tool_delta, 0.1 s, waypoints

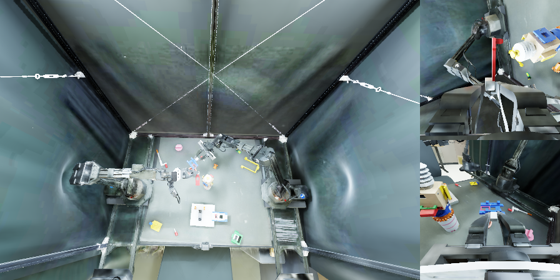R -49 1090 385, -75 28 -60, -65 -17 74, 15. L -47 925 247, 93 36 10, -37 90 23, 13. Camera 1252, 3 90 43, 100 -3 0

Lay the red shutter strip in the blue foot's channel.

R498508488496500506485 L473502499503497496487
